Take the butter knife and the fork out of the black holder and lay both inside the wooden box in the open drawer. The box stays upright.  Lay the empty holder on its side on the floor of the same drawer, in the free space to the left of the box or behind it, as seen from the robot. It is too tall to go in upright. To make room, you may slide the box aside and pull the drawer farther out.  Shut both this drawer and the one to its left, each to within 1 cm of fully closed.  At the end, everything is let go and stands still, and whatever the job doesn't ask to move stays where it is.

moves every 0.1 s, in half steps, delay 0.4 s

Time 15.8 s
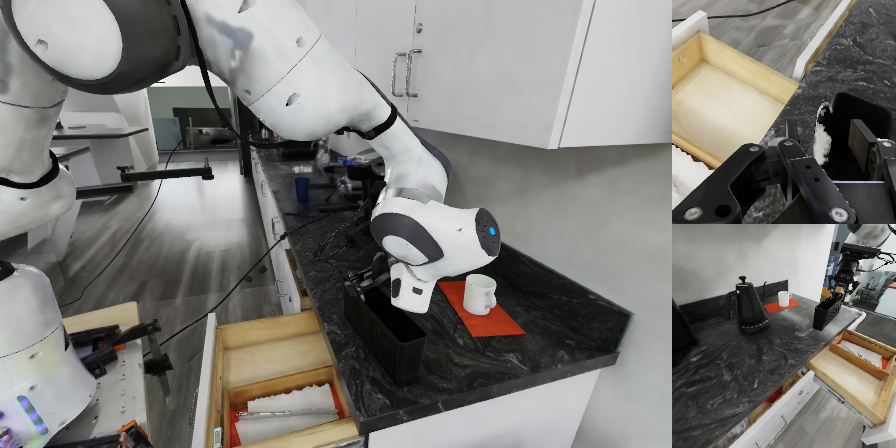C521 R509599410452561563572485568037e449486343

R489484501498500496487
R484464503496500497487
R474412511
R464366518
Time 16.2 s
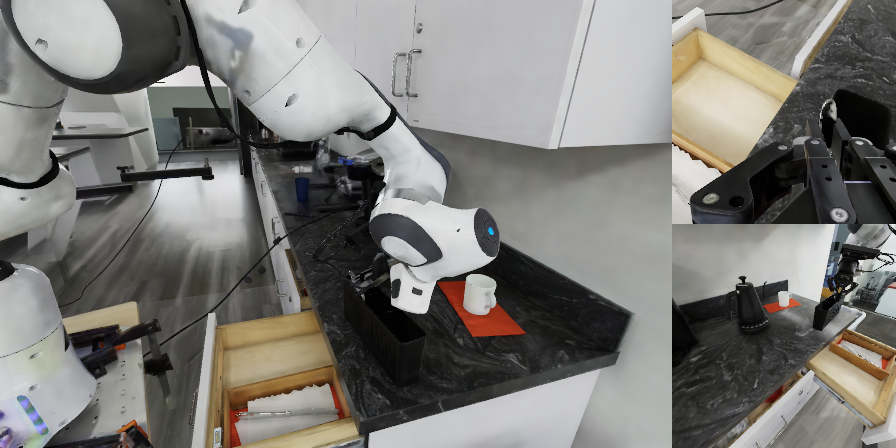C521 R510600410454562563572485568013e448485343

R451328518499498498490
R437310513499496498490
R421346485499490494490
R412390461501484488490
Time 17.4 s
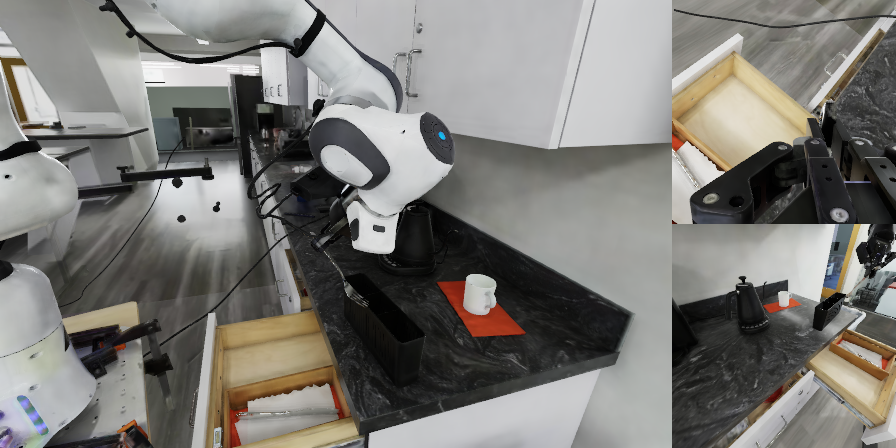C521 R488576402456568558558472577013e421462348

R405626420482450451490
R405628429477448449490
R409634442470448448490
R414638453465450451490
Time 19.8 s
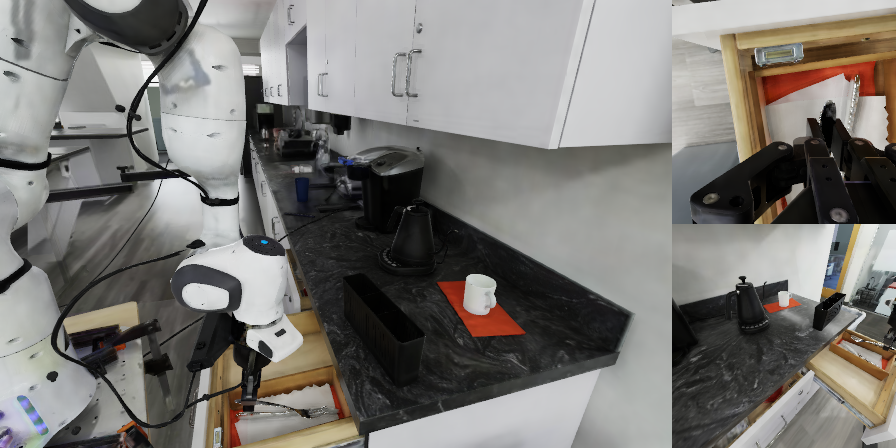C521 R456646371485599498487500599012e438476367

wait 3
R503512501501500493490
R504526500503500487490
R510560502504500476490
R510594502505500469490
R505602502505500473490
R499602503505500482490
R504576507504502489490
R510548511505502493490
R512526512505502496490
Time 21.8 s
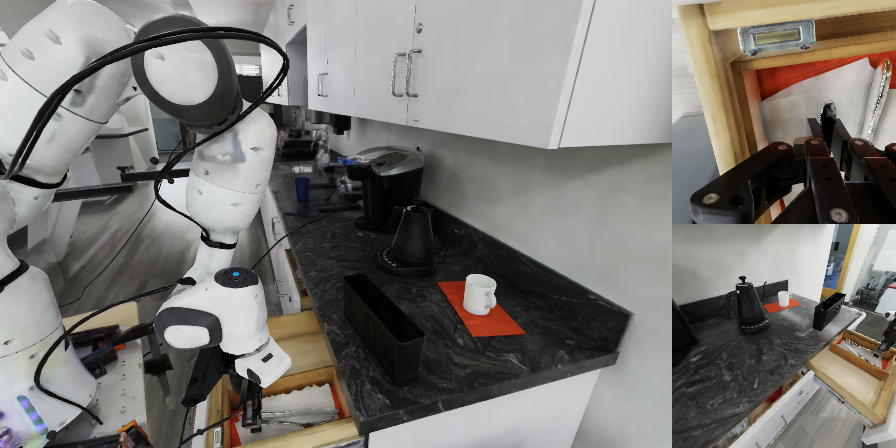C521 R459661371502600500487500599012e452495367

hold
hold
hold
hold
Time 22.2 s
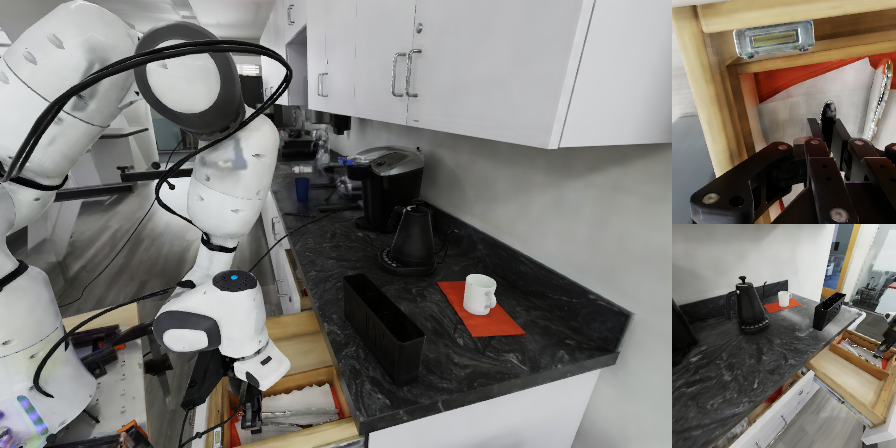C521 R459662371503600501488500599012e454496366

R499478498500498500540
R502460499500498500540
R522418505501496493540
R541380511504492485540
R571356521506488475540
R591346527508486467540
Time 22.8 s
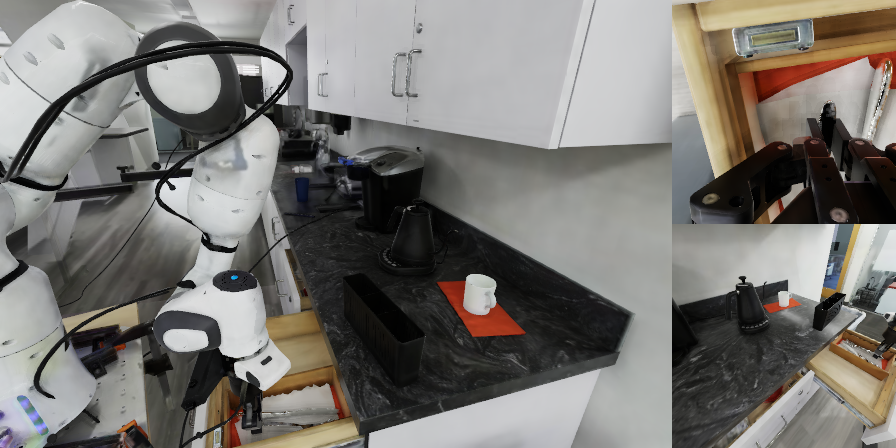C521 R459662371503600501487500599018e453495366

R604346529509484464535
R607352528510484462525
R608356525510484462515
R606362526508484462506
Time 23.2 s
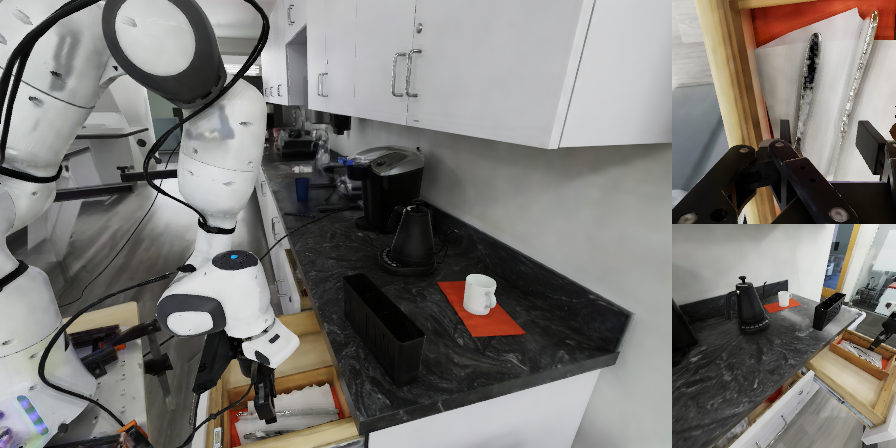C521 R469650374513599503483499599057e447486364

R607364528507484465500
R611366530508484467500
R617366534508484467500
R621368532508486467500
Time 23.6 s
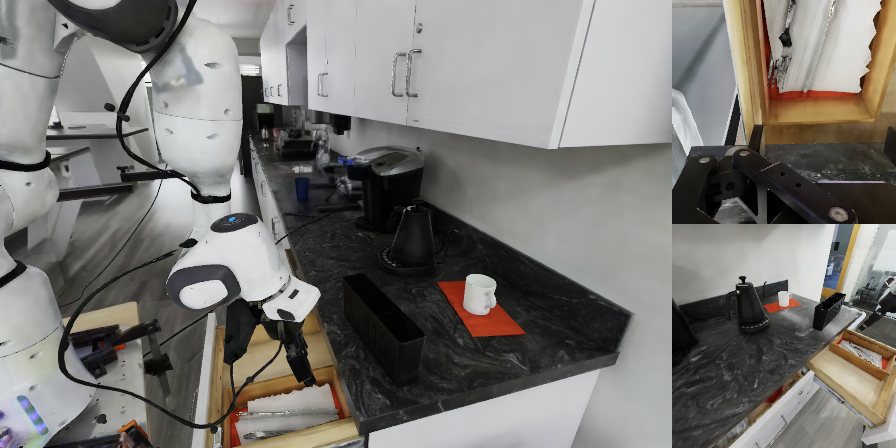C521 R488629380533594511475497597087e437474360

R616404532506490472500
R609438536507494479500
R586486534505496488500
R567522532504498494500
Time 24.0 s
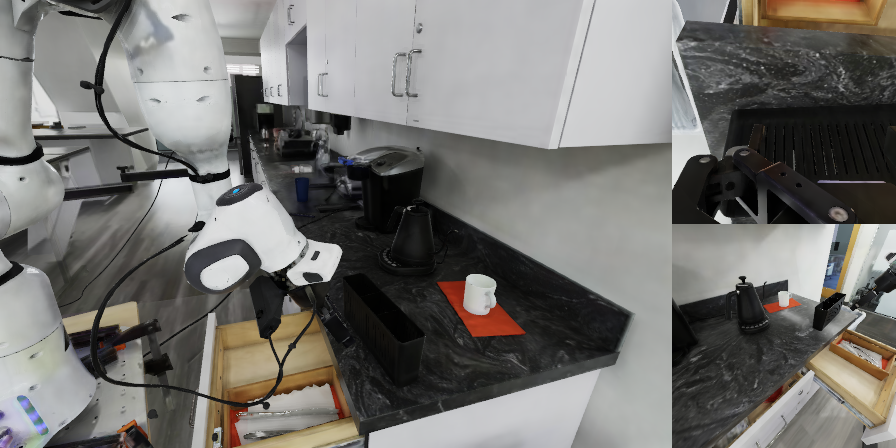C521 R506610385549585519465499594087e430468356

R542534522
R524530517
R514518511
R510508506
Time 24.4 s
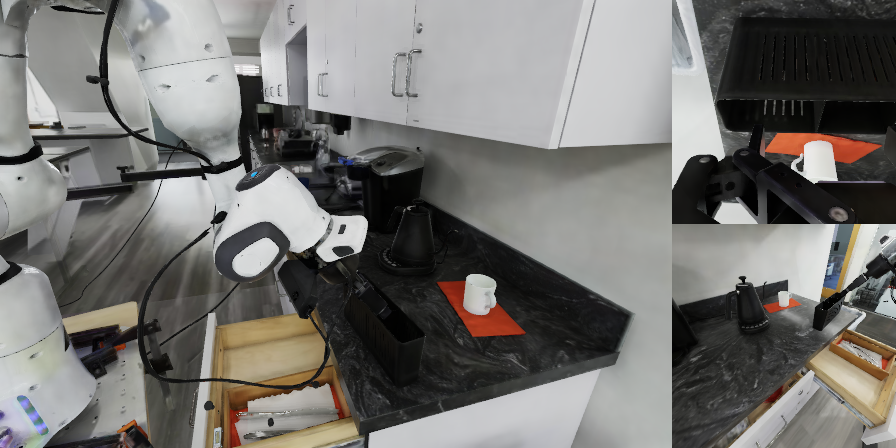C521 R521600389557578523462501592087e430467354

R508502503
R507502501
R504502500
R502504499
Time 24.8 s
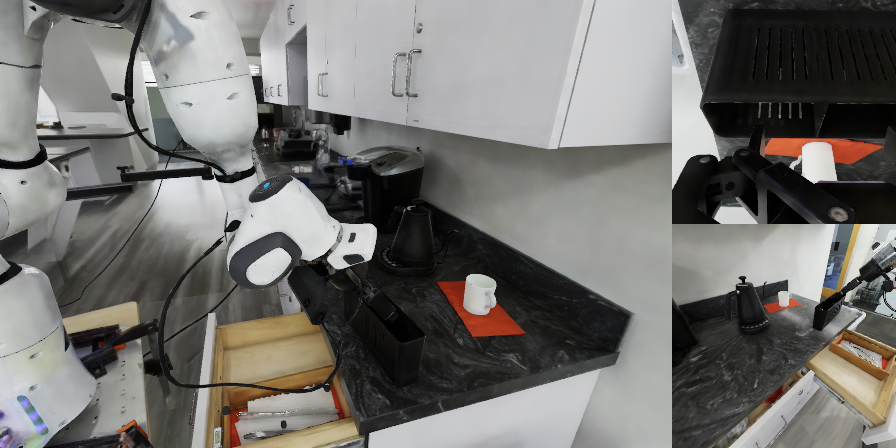C521 R525603391557578525461499592087e434471354

hold
hold
hold
hold
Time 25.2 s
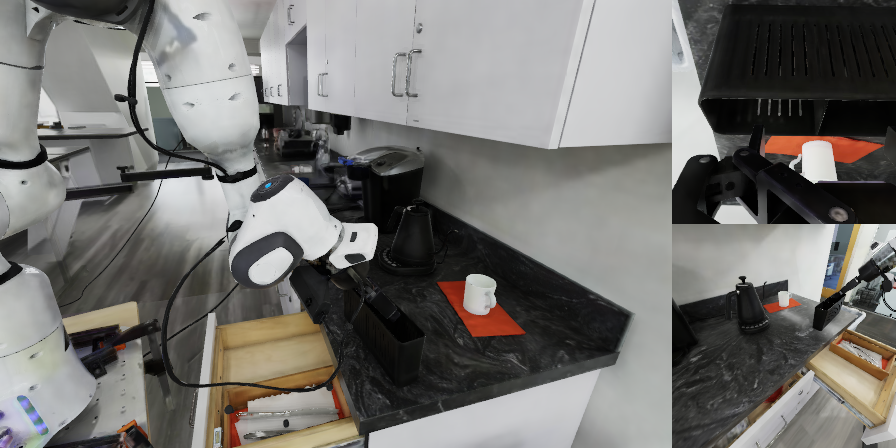C521 R525603392558578524461500592087e435471355

hold
hold
hold
R517522507502500499460
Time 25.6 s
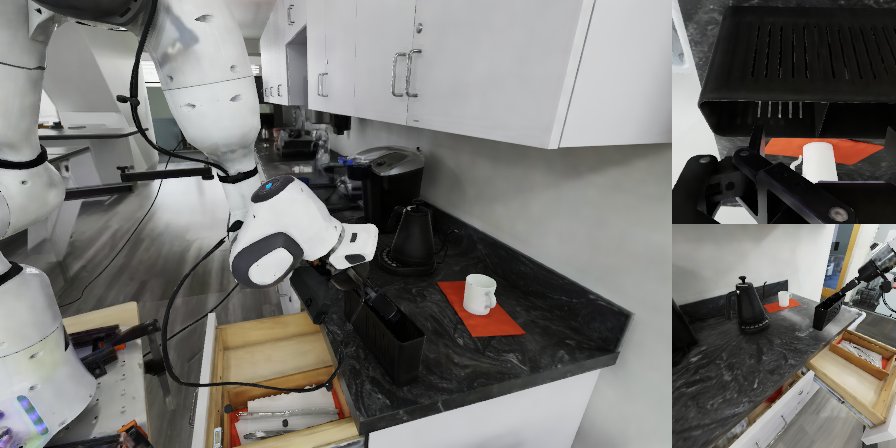C521 R525604391558578524461500592087e435472355

R534546515502500499460
R532546515500500500460
R526536512500500500460
R515520508500500500460
R509506505502500499460
R504498500500500500460
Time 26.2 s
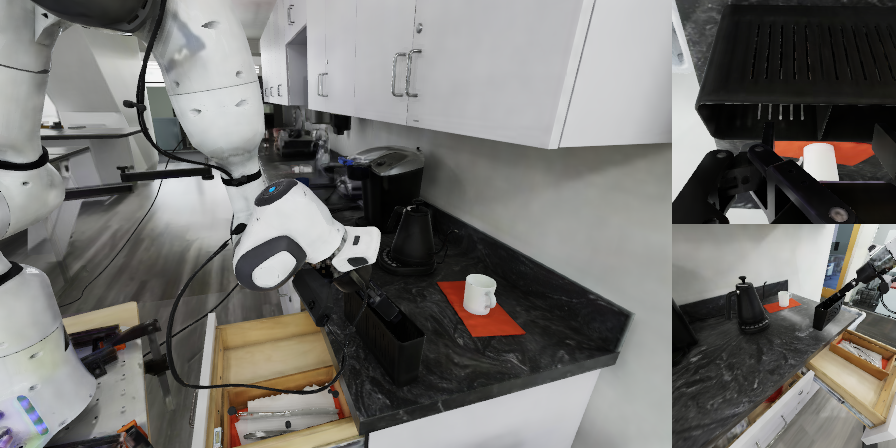C521 R527606392558578524461500592068e437473356

R502496499500500500468
R502498499500500500478
R500498500500500500488
R493482499501504506500
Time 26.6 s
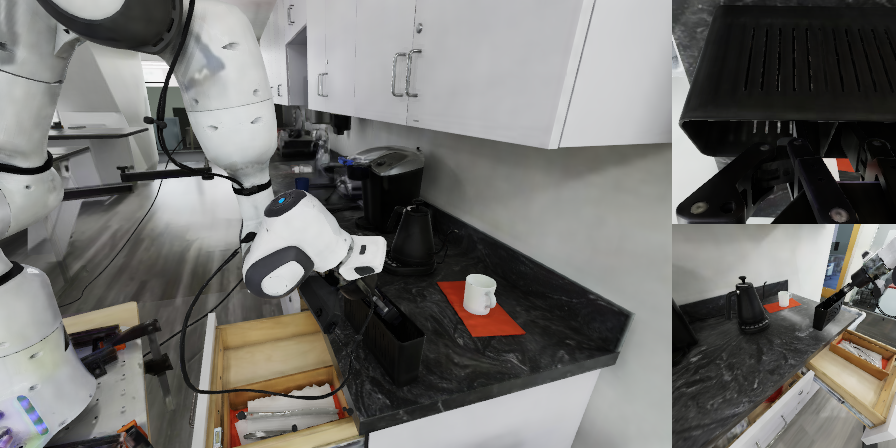C521 R530610393558578524461500592027e441477357

R486466498503508510500
R448456503507524528500
R412446512512540543496
R370444521515552557496
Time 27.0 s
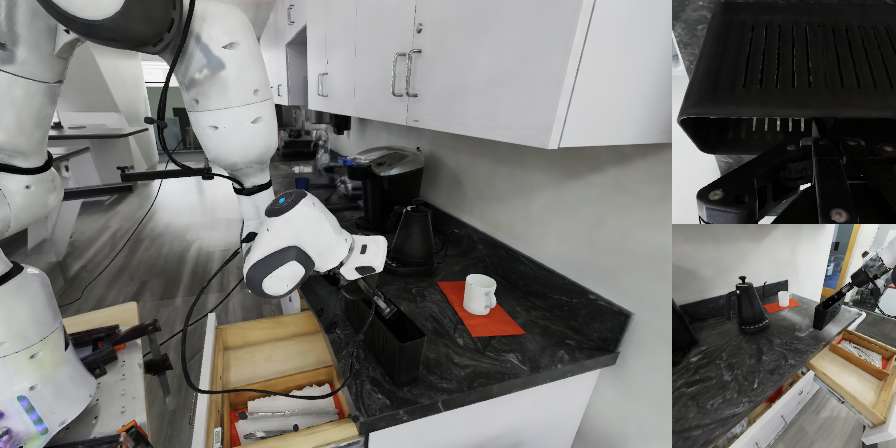C521 R530610393558578524462500592004e440477357

R338446528516558564496
R323450529517562567496
R317458523516564568496
R326470514516566568496
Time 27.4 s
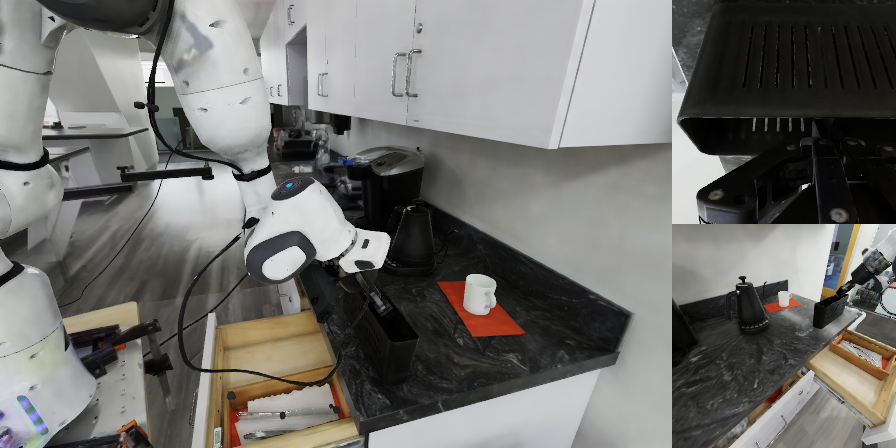C521 R526608393550584520473493596004e434472358

R337480509513566567496
R348496508513566567496
R356506511514566569496
R365518515514566569496
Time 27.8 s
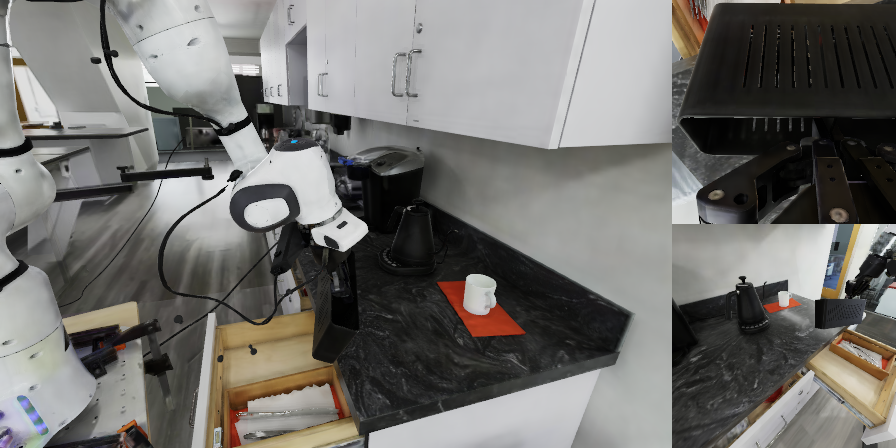C521 R503604400524596517508480598004e418461361

R373526518514566569496
R379536517514566569496
R385546516515566571496
R390552516514566573496
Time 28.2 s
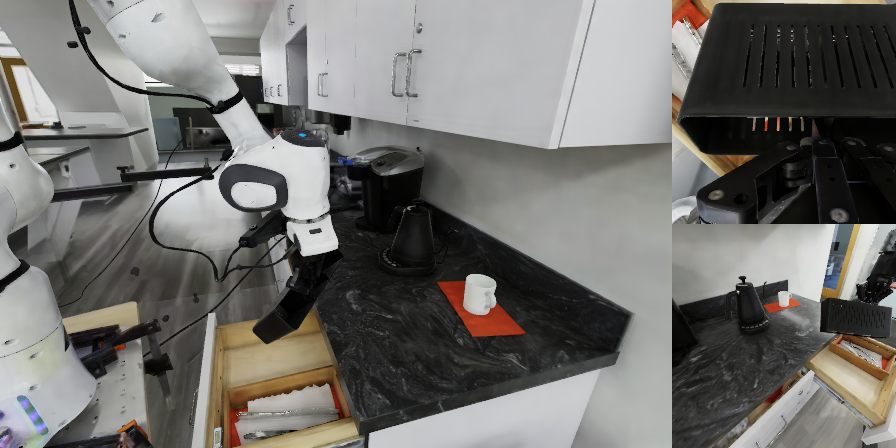C521 R482605403495597522545482588004e410458360

R393554517514566573496
R393554519515566575496
R395552523516566574496
R413556523516560568496
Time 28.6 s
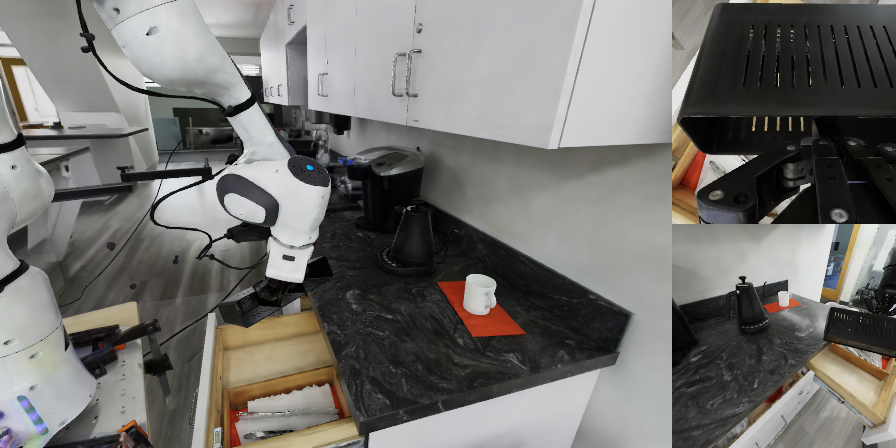C521 R464610406473589535574496567004e413460360

R432558525515554562496
R467558523511536546496
R500556527509524531496
R515534526507514519496
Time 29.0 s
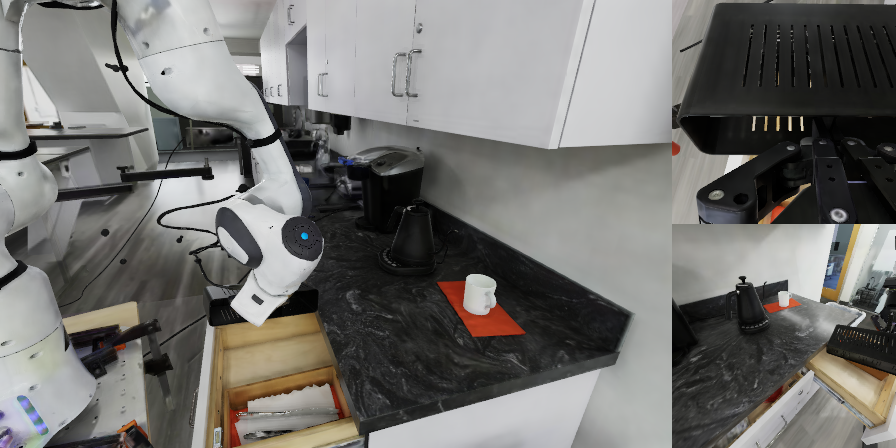C521 R449619408459574553589521540004e425465360

R514512524506508513496
R507496519505506511496
R503486514506504508496
R499482512504504509496
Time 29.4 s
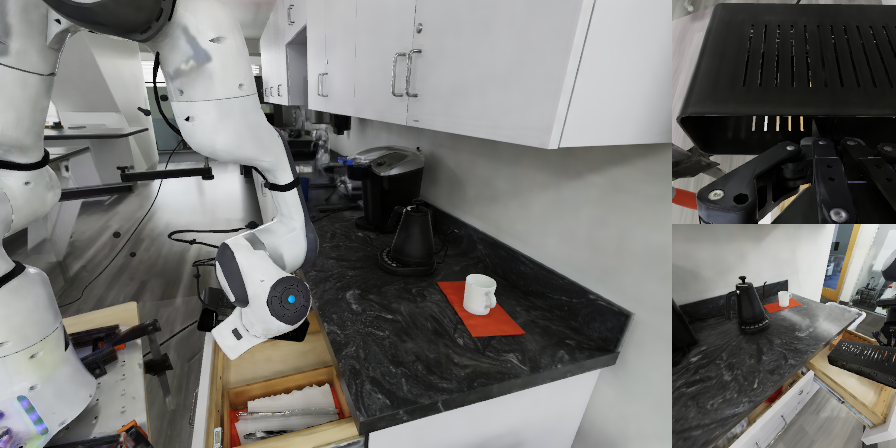C521 R443630409456564563589537525004e437474359

R496482511504504509496
R496484506504504507496
R497490504
R498492501
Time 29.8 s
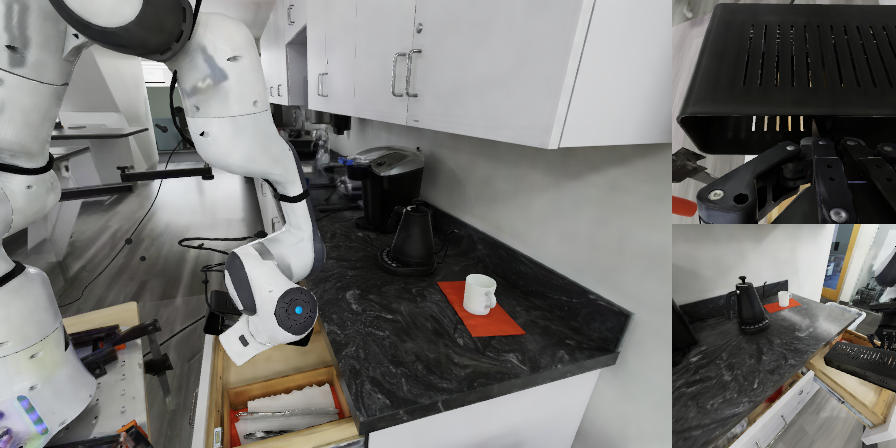C521 R445632411455562564589538524004e441478360

R498494501
R498496501
hold
hold
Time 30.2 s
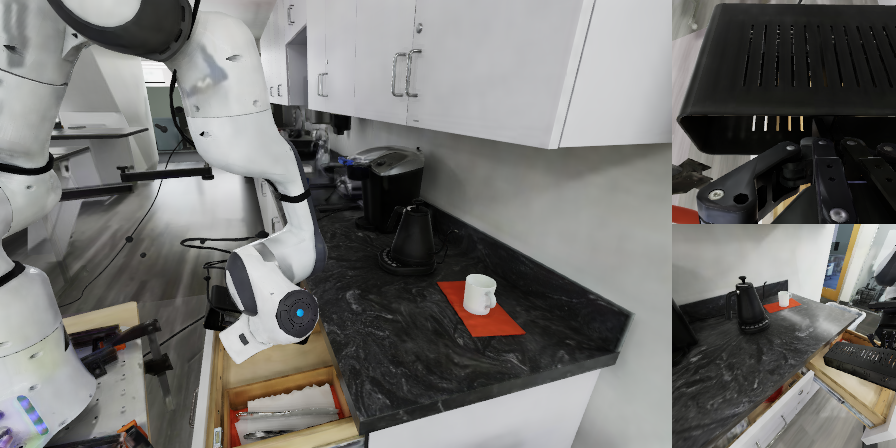C521 R445631412455560566588541523004e441478359

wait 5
R498500496
R496500497
R496502495
R499518498
R503536501
R512570505502500499496
R521602510
R536610518504500494496
R546608522506502490496
R550600524505502482496
